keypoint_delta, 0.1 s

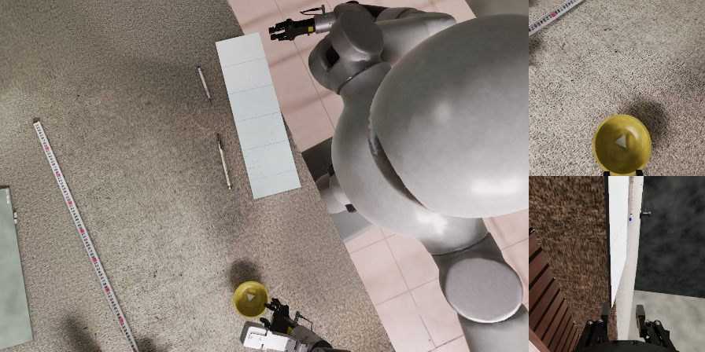R 34 969 638, -98 18 -11, -17 -98 -4, 32. L 8 879 -230, -51 85 15, 29 0 96, 31. Camera 996, 0 99 16, 100 0 0

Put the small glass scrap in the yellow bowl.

R504492501500502499499493499 L500500500501500505499500496
